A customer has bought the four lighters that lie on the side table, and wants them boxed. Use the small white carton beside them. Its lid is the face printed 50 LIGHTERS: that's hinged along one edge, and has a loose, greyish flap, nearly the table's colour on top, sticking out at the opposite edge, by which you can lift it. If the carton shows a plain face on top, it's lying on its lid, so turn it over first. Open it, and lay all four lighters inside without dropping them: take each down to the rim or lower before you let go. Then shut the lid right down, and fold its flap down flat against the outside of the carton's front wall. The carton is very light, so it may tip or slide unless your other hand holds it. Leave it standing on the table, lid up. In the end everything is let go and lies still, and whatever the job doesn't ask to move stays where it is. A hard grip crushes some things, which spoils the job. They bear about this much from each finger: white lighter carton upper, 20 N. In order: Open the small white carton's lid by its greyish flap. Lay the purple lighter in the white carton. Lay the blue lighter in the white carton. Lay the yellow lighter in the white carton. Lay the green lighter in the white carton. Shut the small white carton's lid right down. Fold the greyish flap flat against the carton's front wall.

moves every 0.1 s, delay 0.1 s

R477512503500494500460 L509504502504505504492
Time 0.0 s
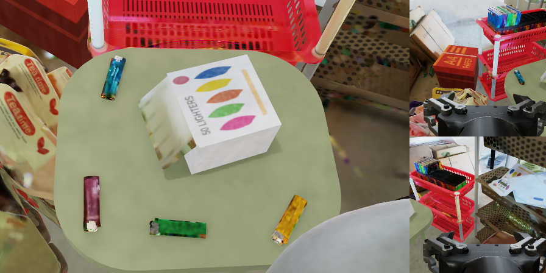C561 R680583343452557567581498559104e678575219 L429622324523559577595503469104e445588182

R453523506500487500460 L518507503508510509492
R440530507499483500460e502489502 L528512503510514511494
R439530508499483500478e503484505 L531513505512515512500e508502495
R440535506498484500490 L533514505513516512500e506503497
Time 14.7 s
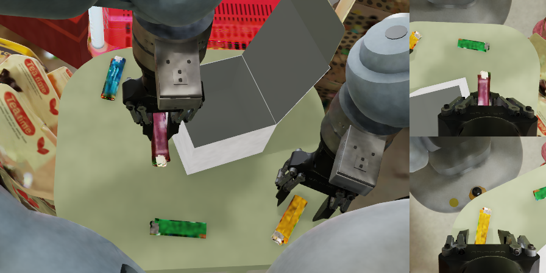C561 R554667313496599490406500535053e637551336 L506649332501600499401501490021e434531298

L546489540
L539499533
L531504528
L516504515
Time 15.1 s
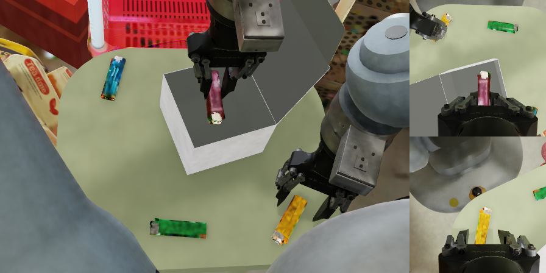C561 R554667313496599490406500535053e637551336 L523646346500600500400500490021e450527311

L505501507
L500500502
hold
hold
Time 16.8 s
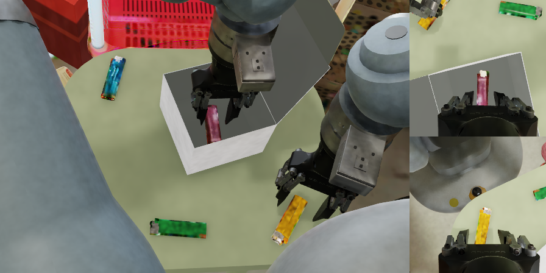C561 R554667313496599490406500535053e637551336 L525666348500600499401500489038e455539321

L490438506505502500515
L468456515513505499510
L447477523519508499500e441502450
L437500516520509499500e434522446
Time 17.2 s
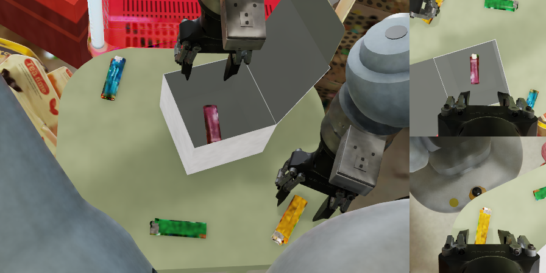C561 R554667313496599490406500535053e637551336 L515646354501599514400501495052e444531307

L441510516522510499500
L451533507520509499500
L462550505520509498500
L472554497514507498500
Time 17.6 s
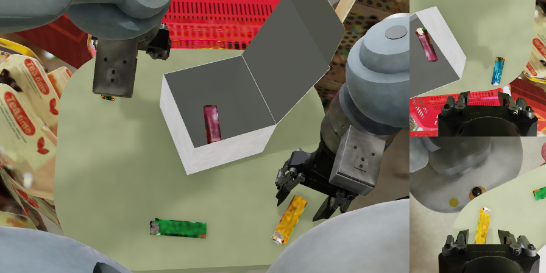C561 R554667313496599490406500535053e637551336 L492652365505588548401500510052e421543287

L478548495510505499500
L489527496505502499500
L495511495
hold
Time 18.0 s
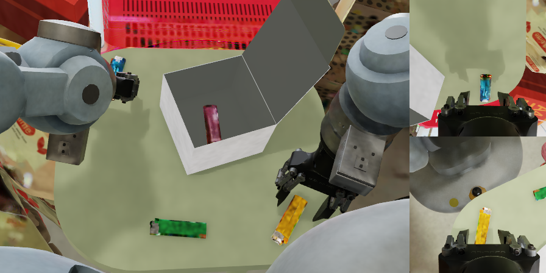C561 R554667313496599490406500535053e637551336 L485667364510581558401500517052e415555280

hold
L499508507500499500500
L499517514500498500500
L499519513
L500515510
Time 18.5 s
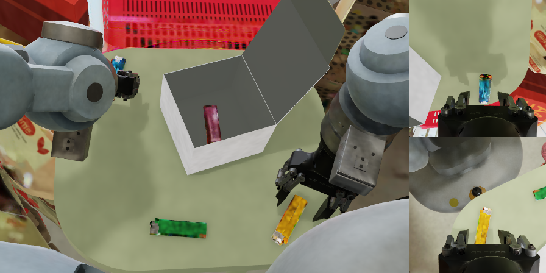C561 R554667313496599490406500535053e637551336 L485671367509581558401500515052e417555284

L500509506500500501461
L500504503500500501461
L500501501500500500472
L499501501500500500491
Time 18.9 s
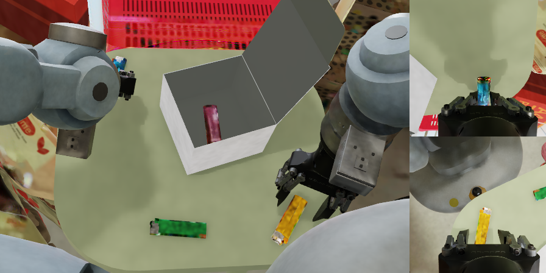C561 R554667313496599490406500535053e637551336 L485674369509581558401500515022e419556289

L499501501500500500493
L499501500500500500493
L499496500500500500493
L499491500
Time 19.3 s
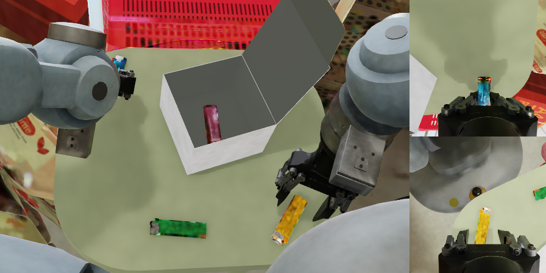C561 R554667313496599490406500535053e637551336 L485674369509581558401500515021e418556288

L505476500499500500490
L511464500498500500490
L528451502496501501490
L540446500492501502490
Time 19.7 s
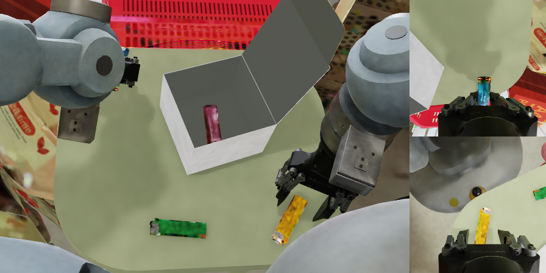C561 R554667313496599490406500535053e637551336 L488664368508584554401500514021e419551287

L553448494492502502490
L555455487492502502490
L556472472491502502490
L555482467492502502490
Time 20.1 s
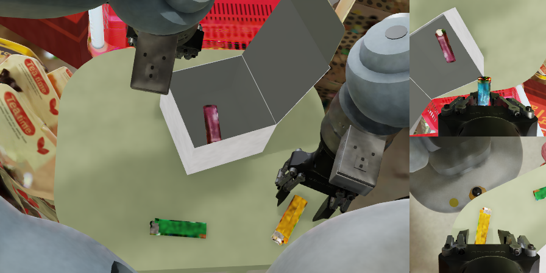C561 R554667313496599490406500535053e637551336 L508647363505591541401500513021e430538297

L547491466492502501490e532487527
L538492473494502501490e527492522
L521497485497501501490
L507498497
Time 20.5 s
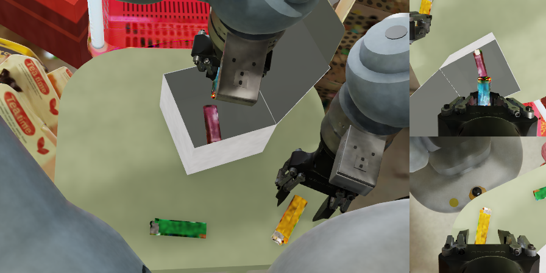C561 R554667313496599490406500535053e637551336 L525643351504595531401500515021e442532308

hold
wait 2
L500514500
L500528500
L500541497
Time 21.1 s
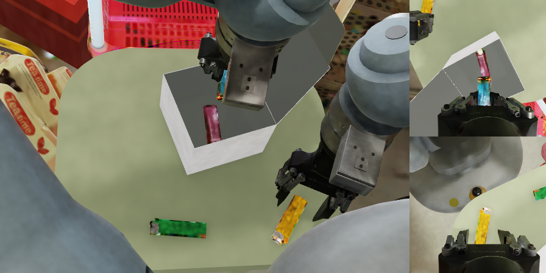C561 R554667313496599490406500535053e637551336 L526646351504595532401500515021e444533310

L500546498
L499541497
L499533497
R500510499500502500500e494500503 L500516499499500500519
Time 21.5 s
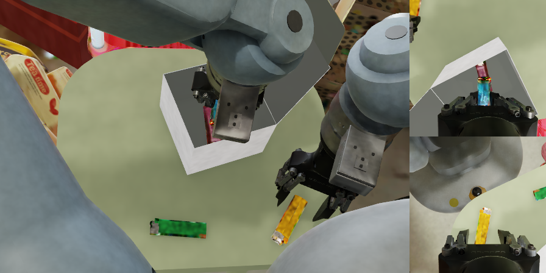C561 R554667313496599490406500535053e637551336 L526662351504595531401500515021e447541317

R500519498e491506506 L499505499499500500519
R502519498 L500498501500500500514
R501515498 L500495501
R501509499500501499460 L500478501
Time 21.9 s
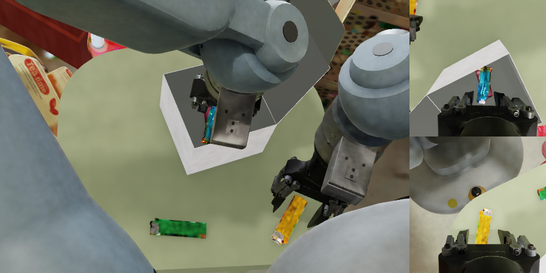C561 R554673312496599490407500537053e634552337 L526665350504595530401500515037e447542317

R501504499500501499460 L500462501
R500502499500500500472 L498457492497492496515
R500502500500500500490 L493461481493483493515
R500502500500500500492e496494500 L489477474490477490510
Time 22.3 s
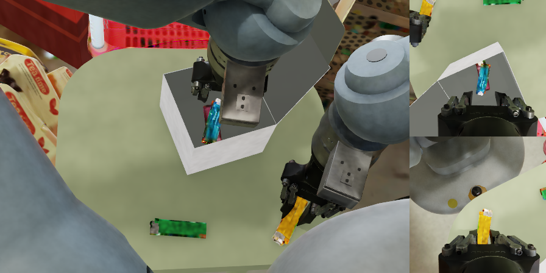C561 R554674312496599490407500537022e633553338 L524652347505597525400503505046e442537311

R500502500500500500492e495493500 L488490470489474489500e465514472
R500497500500500500492 L485498466487473489500
R500492500 L487499464486473489500
R497476503 L487502467486473489500
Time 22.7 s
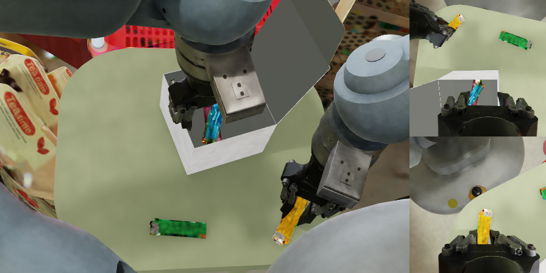C561 R554673312497599490407501538022e632551338 L519647334513598511408516465052e429542298

R492463506 L487505468487473489500
R480451518502500501490 L488510470487472489500
R472445526503500500490 L489513470486473489500
R464454542504500501490 L490519473485473489500
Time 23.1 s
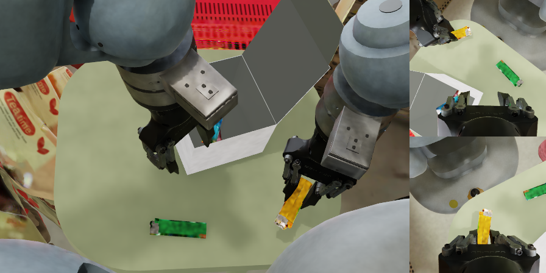C561 R550658315498599489407502538022e632543336 L514650321527596501433519428052e417552281

R461465551504500501490 L491524476486472489500
R461480558503501500490 L492529478486472489500
R460490562 L493532478485472489500
R467497554502501500490 L493529482487476491500
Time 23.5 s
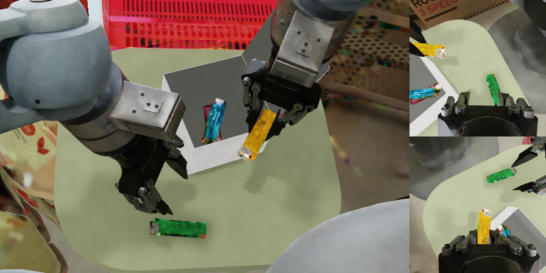C561 R535646334498600493407501536022e621537337 L511659312544590496471511405052e410564262

R473499545 L493525485489479493500
R485500524 L496514491494488496500
R495500510 L497505496498497499500
hold
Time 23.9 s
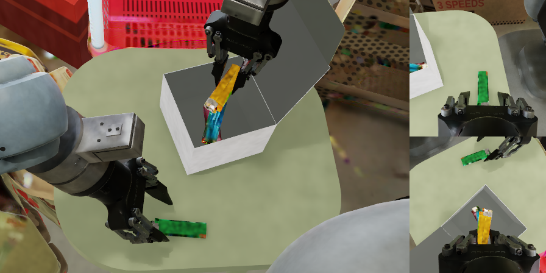C561 R526645348498600495407500537022e612539340 L509667307553585497494500400052e408569252

hold
hold
R500513499497500501490 L505509501
R500526499495500502490 L511517501
R502537500496501501490 L511518497
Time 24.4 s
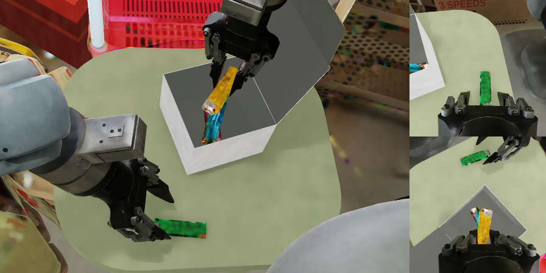C561 R525648348497600492407500537022e611541341 L511669308553585498495501400052e409569254

R502540501 L508515496
R501535499 L505509497499500500461
R501529499e501528506 L503504498499500500461
R501515500500500500518e504522504 L501502499500500500473
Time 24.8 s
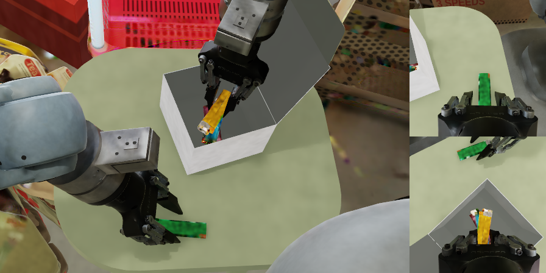C561 R526663349496599490407500537022e610550343 L514674307553585497494500400032e409568261

R500504498499501500518 L500501499500500500491
R499496501500501500514 L500501499500500500493
R499495501 L500501499500500500493
R499481501e507497498 L500496499500500500493
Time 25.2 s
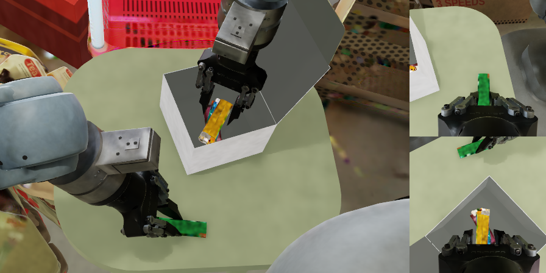C561 R526665348497599490407501537038e611554344 L514674307553585497494500400021e409568261

R500467501e509490497 L500491499
R502458493504497502468 L501476504
R506456482506493502468 L503464508
R520467469510485504478 L507452521
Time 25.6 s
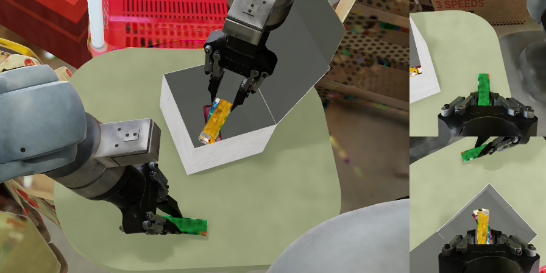C561 R527652346496600492406499535019e617549342 L513668307553585496495499400021e409567260

R533479464515479505500 L510445531
R546478472515478504500 L513453547
R551473485514478504500 L515465558
R553470498514480504500 L516482564
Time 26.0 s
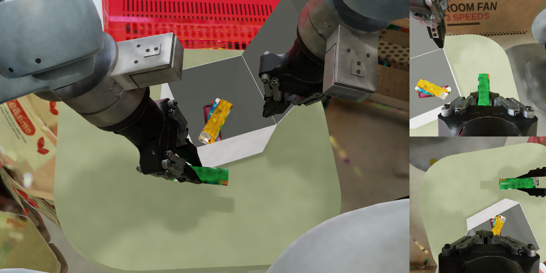C561 R541641338488599511401487506002e636540331 L518649321554584496494499400021e411562268

R552470500514480504500 L517493567
R537474514515480505500 L514500557
R524479525515479505500 L512501548
R507489530512484504500 L506500525e514489521
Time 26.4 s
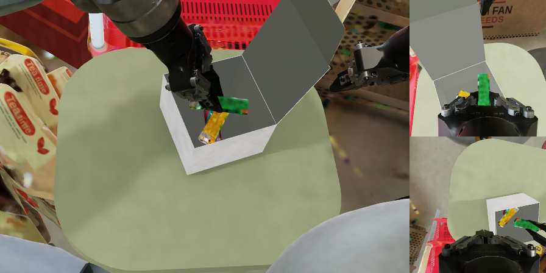C561 R559629343475593526406483471002e664541312 L525646344553585497494500400021e419555289

R494497531508489504500 L501499508e507490507
R494502517503494502500
R500502505
hold
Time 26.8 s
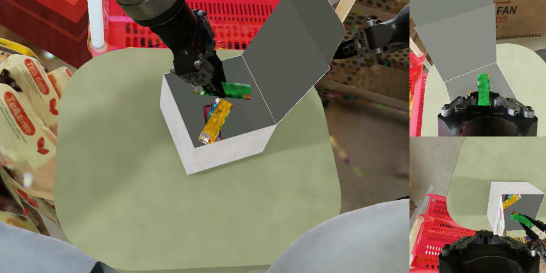C561 R558627352467589532412483457002e669546307 L525646348553585497495500400021e422552293

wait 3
L501507500500494505490
L501513500500487509490
L504526494499489508490
L504539494499492506490e513498518
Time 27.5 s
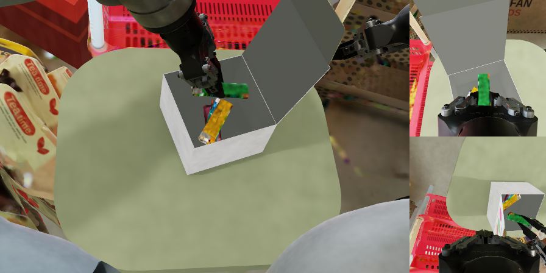C561 R558627352467589532412483457002e669546307 L525650350546589504507501400021e423552295

L501540493498496503490e514496518
L498534494
L498518499500500501516
L499506498500500501516
